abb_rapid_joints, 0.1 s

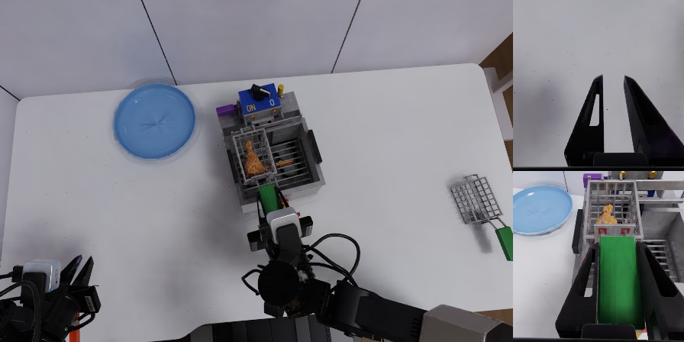R joints 66 100 -64 -13 -54 20, 295 -13 221, 95 17 -27, 18 -98 -1, 28. L joints 7 54 -43 26 -12 11, 216 320 179, 76 -12 -64, -15 -99 0, 17. Camera 168 20 837, 27 -3 -96, -10 -100 0
T_ROB_R: MoveAbsJ [66.0,100.1,-64.3,-12.9,-53.9,19.8], vmax, fine, tool0;
T_ROB_R: g_MoveTo 27.9;
T_ROB_L: MoveAbsJ [6.7,53.7,-42.6,25.6,-12.0,10.5], vmax, fine, tool0;
T_ROB_L: g_MoveTo 16.7;

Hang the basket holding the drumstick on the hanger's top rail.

T_ROB_R: MoveAbsJ [65.4,100.3,-69.5,-4.2,-52.4,22.6], vmax, fine, tool0;
T_ROB_R: g_MoveTo 0.0;
T_ROB_L: g_MoveTo 16.1;
